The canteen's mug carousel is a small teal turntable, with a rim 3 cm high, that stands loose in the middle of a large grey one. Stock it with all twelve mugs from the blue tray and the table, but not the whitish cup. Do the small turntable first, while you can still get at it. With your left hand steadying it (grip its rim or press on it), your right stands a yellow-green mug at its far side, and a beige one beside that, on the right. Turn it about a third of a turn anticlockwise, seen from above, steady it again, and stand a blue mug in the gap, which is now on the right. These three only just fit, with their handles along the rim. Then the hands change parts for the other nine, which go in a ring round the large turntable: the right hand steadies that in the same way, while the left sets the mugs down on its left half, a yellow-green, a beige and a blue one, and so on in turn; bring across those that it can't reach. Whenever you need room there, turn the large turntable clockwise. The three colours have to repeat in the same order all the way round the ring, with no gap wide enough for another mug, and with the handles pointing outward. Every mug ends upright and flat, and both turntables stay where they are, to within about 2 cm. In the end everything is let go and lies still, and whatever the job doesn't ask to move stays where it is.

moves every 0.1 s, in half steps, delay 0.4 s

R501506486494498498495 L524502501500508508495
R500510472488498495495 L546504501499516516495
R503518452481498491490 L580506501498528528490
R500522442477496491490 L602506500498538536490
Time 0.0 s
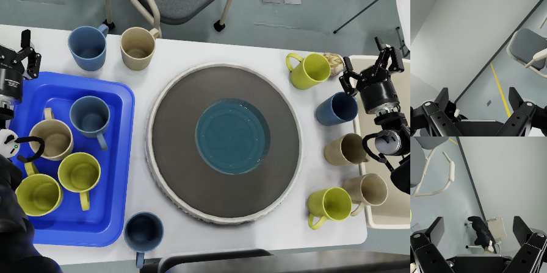C572 R640665355486513598531406517088e648625238 L436670346494499600439421495088e456631242

R501526424471496488490 L620506499497544542490
R499528412467494486490 L628506498499546546490
R498526404465494484490 L633506492503546546490
R498526402463494484490 L633506488507546547490e496490508
R496526398461494484490 L633508482509548545490e501494510
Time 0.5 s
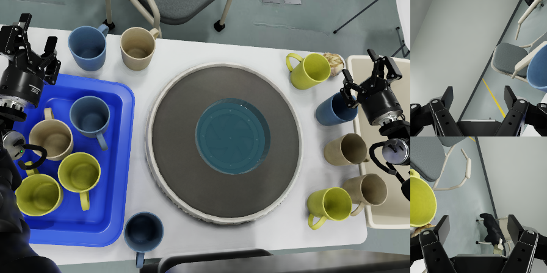C572 R638669345485529595525409532075e655622230 L455673345518503598460409510075e455629242

R496524398461494484490 L632516476509546545490
R494522397463494484490 L634520470511546545490
R494522399463494484490 L632516468515548543490
R494522397461494486490 L628520464517548543490
R496520398461494486490 L627520462517548543490
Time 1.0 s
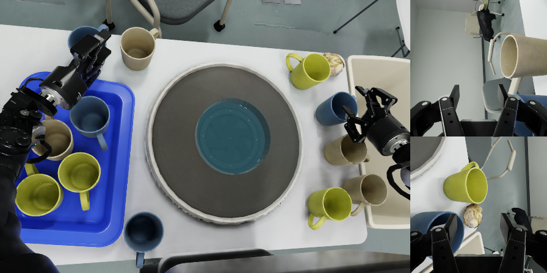C572 R637676320487560579511422562058e666610219 L490677341554516583509401514058e453626245

R496520400461494484490 L621524459520550541490
R496520400459494483490 L617526459520550541490e540494534
R494516407459494483490 L607532458520548541490e544494533
R495514412459494483491 L601534456520548539491
R494512428463494486495e498464574 L578536465518542537494
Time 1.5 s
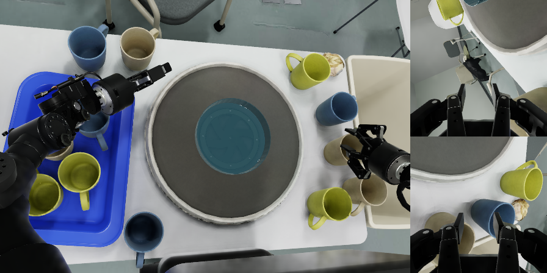C572 R636682293494585552499448585040e671599218 L521685330574534557549414488040e457622253

R497510444465492484500 L560532474518538531500
R504504474473492484500 L539532480513524521500
R502504492479496487500 L533528484505514510500
R498504500485496489500 L525532483502506504500
R495500510492496492500 L523534483
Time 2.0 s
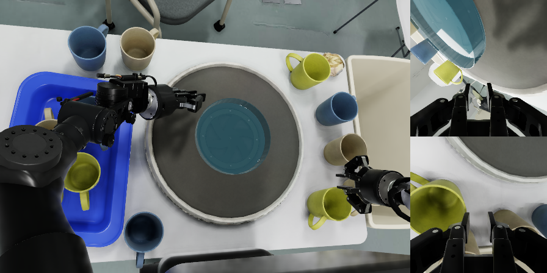C572 R634688267504599514490486599027e671592228 L543696320576556533564441452027e468620261

R495498510 L513524485500502500495
R498498508e477468541 L506508492498502500495
R500498506e484476529 L502500498500500500490
R499494512 L502500500500500500490
R498498504 L502500500500500498490
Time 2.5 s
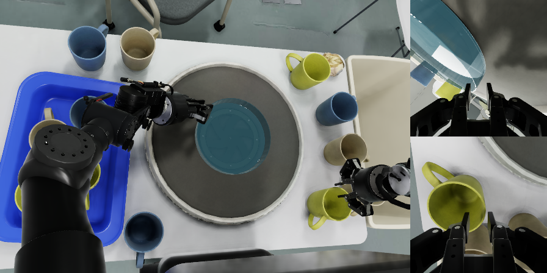C572 R635689263512599497485505599027e666585244 L549703316574560529564448443026e476622262

L500500500500500500493
L502500498500500500494
R500498504 L500500498500500500495
L500500498500500500495
L500500498500500500495
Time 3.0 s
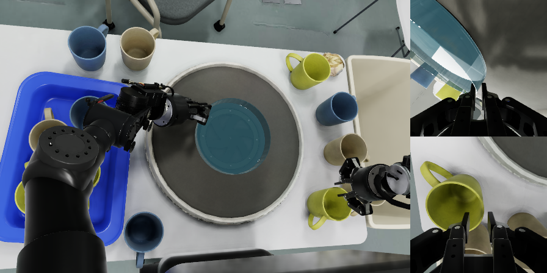C572 R635689263513599497485505599027e664582249 L550704316575560529564448443011e477623262

L500500498500500500505
hold
hold
hold
R500518500
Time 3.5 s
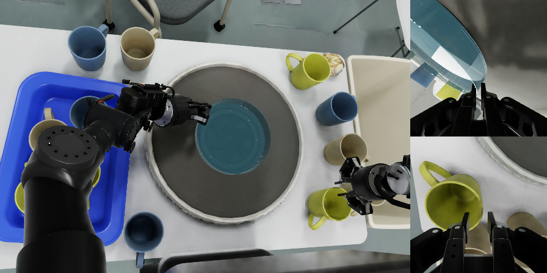C572 R635689264513599498485504599027e664581250 L550704316574560529564448443009e477623262

R500534500
R500542494
R500542494e478518525
R498536496e478512527
R500524506
R498512504500500500473
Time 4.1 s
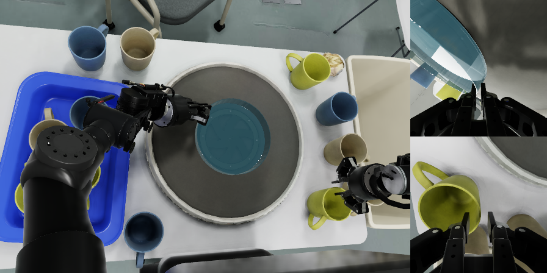C572 R635693264513599498485504599027e662584251 L550704316574560529564448443009e477623262

R500504496498500500473
R500500496498500500485
R502498498500500500493e491488511
R502498500500500500493e491488511
R500498504500498500493
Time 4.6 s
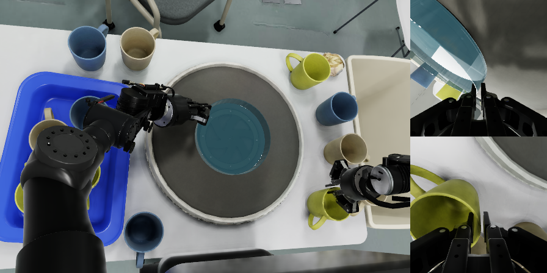C572 R634699264513599498485504599011e659587255 L550704316574560529564448443009e477623262

hold
hold
hold
hold
R500478498
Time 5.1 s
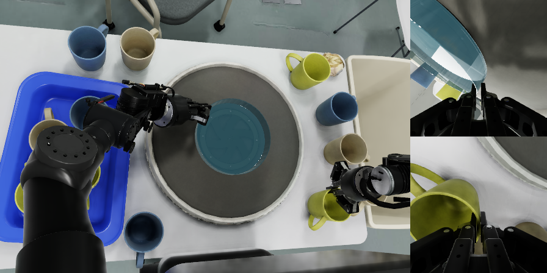C572 R635699264513599497485505599007e658585256 L550704316574560529564448443009e477623262

R500454500
R500434504502498500493
R500424506502494500493
R487444515502472500493e485440511
R474468525502450500493e464452534
R450476539502438502493
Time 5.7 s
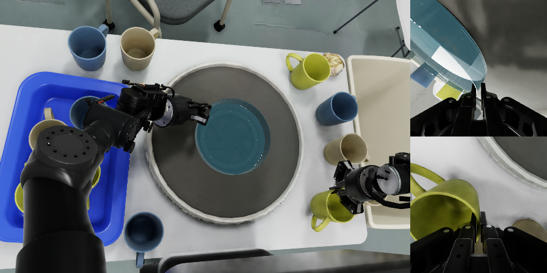C572 R634693263513599497484505599007e659581256 L550704316574560529564448443009e477623262

R433476544500436504493
R419474551500434502493
R412474557502436500493e406460556
R402474560502434502493e395458554
R400472564502432500493
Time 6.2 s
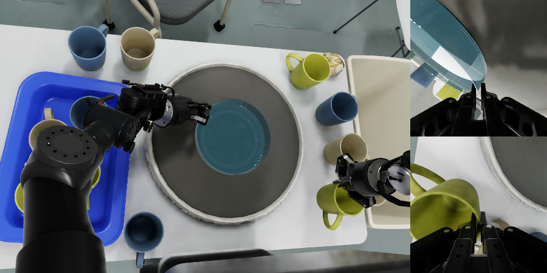C572 R628683268512599501451505587007e653569260 L550704316574560529564448443009e477623262

R396472566504434500493
R390474563504436502493
R392472562504436500493e395470512
R394472562504434500493e394468504
R400470560504434498493
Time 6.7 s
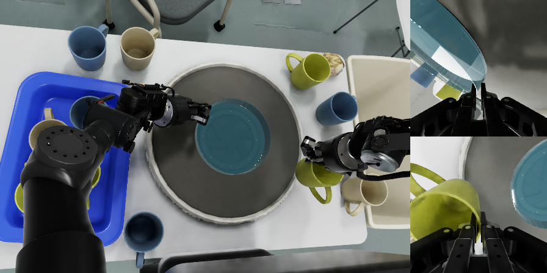C572 R604677282508599507411504545007e632562271 L550704316574560529564448443009e477623262

R403470554504436498493
R409470547504436500493
R419470543504438500493e448496493
R442474533504446500493e466498496
R459476522504452498493
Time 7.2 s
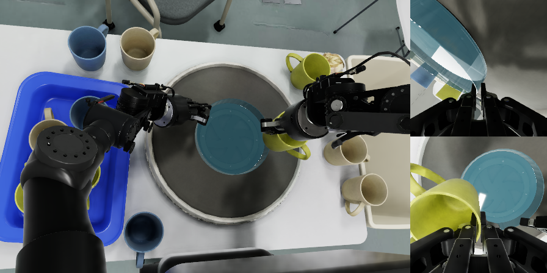C572 R578670297502599511401503488007e610557273 L550704316574560529564448443009e477623262

R475482511502466498493
R484486507500476500493
R494492504500488500493e514508505
R498496504e514508505
hold
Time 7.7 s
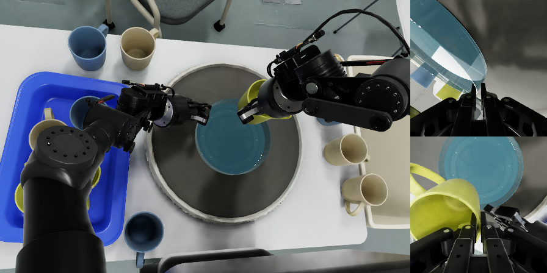C572 R562664306496599513419504442007e601557273 L550704316574560529564448443009e477623262

hold
hold
hold
R500520502
R498540504498500502493
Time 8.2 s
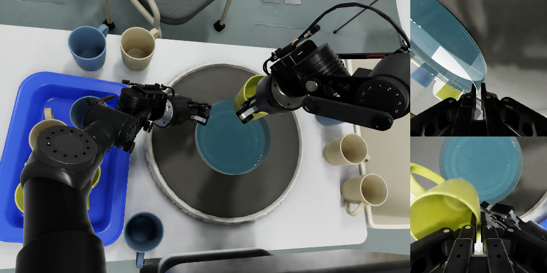C572 R561662306495599513424505435007e602559273 L550704316574560529564448443009e477623262

R498566498
R500578498e505570516
R500584492e507580514
R498582492
R498566494
R498552494
R498536496e506542500
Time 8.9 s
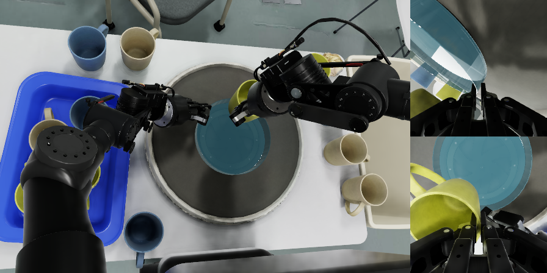C572 R561675308495599513424504435007e602569276 L550704316574560529564448443009e477623262

R498526496e512538501
R498514496500500502519
R500504500500500500519
R500500500500500500515
hold
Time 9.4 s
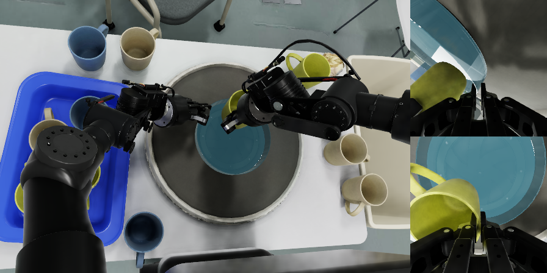C572 R561689307495599512424504435007e602582277 L550704316574560529564448443009e477623262

hold
hold
hold
R498476498
R498450498
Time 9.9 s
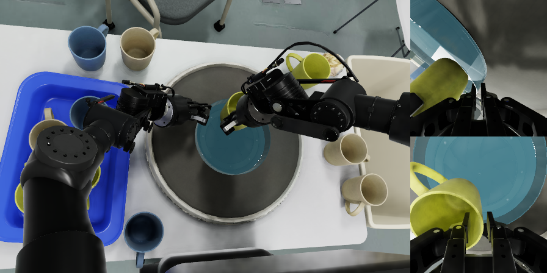C572 R561690307494599512424504435025e604583277 L550704316574560529564448443009e477623262

R520440497498518504500
R543446491496534506500
R590468475494544504500
R621486461494548506500
R643500453492546504500
R643504449492542502500
R640508446492540502500e592468462
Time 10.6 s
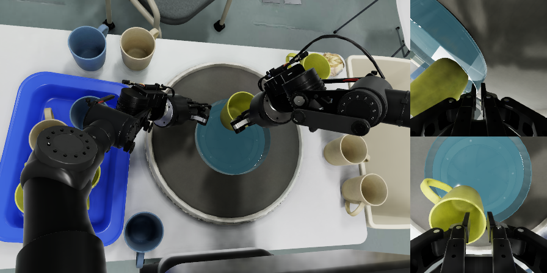C572 R567680303493599510414499448025e612575277 L550704316574560529564448443009e477623262

R640510446494538502500e587470455
R637506450496538500500
R634506446496538502500
R636510442496538502500
R636512440496540500500
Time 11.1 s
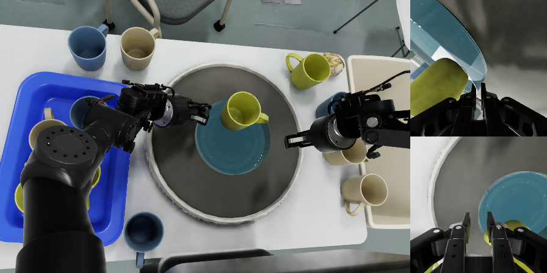C572 R601681290493600505402494484025e638568270 L550704316574560529564448443009e477623262

R636514438496540500500
R634514438496540502500
R636514436496544500500
R636514436496548498500
R620516441498548500500
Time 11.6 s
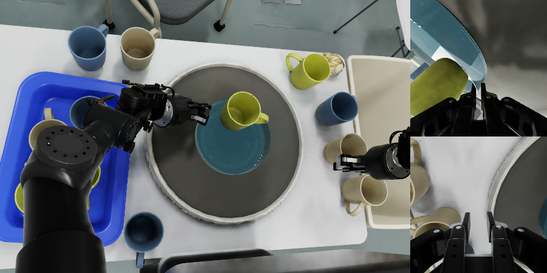C572 R634683276494600504401494516025e659565253 L550704316574560529564448443009e477623262

R605516448498548500500
R568514464498538500500
R539514478498528500500
R515508491498514500500
R506502496
